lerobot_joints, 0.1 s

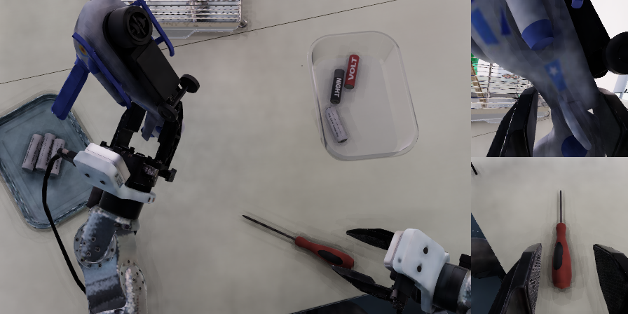R joints 34 -52 11 -32 24 0 27, 167 -105 44, 56 71 -42, 79 -62 0, 41. L joints -16 8 -1 19 -28 -16 -39, 365 74 129, 77 -54 33, -62 -76 20, 40. Camera 87 50 700, 33 -7 -94, -22 -98 0
{"right_j1.pos": 33.6, "right_j2.pos": -51.7, "right_j3.pos": 10.7, "right_j4.pos": -31.5, "right_j5.pos": 24.4, "right_j6.pos": 0.1, "right_j7.pos": 27.4, "right_grip.pos": 50, "left_j1.pos": -16.1, "left_j2.pos": 8.3, "left_j3.pos": -0.9, "left_j4.pos": 18.9, "left_j5.pos": -28.1, "left_j6.pos": -16.2, "left_j7.pos": -39.4, "left_grip.pos": 49}

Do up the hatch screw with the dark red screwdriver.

{"right_j1.pos": 34.3, "right_j2.pos": -51.7, "right_j3.pos": 10.8, "right_j4.pos": -31.4, "right_j5.pos": 24.2, "right_j6.pos": -0.9, "right_j7.pos": 27.6, "right_grip.pos": 52, "left_j1.pos": -19.2, "left_j2.pos": 13.0, "left_j3.pos": -0.3, "left_j4.pos": 21.8, "left_j5.pos": -22.5, "left_j6.pos": -20.7, "left_j7.pos": -41.0, "left_grip.pos": 0}
